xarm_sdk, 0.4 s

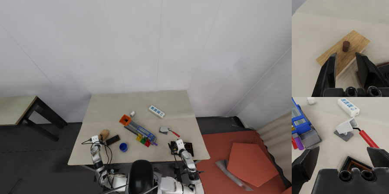R 290 -222 132, 79 38 -47, 43 -90 -1, 81. L 333 411 75, 83 22 -52, 26 -97 1, 31. Camera -47 -39 1093, 65 4 -76, 3 -100 -3
right.set_servo_cartesian([289.6, -222.4, 132.2, -179.3, -61.8, 24.9])
right.set_gripper_position(837)
left.set_servo_cartesian([332.6, 410.6, 75.5, 178.7, -58.9, 16.1])
left.set_gripper_position(319)

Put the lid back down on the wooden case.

right.set_servo_cartesian([289.5, -222.4, 132.0, -179.2, -61.8, 24.8])
right.set_gripper_position(836)
left.set_servo_cartesian([347.2, 416.1, 64.5, 178.6, -58.9, 16.0])
left.set_gripper_position(312)
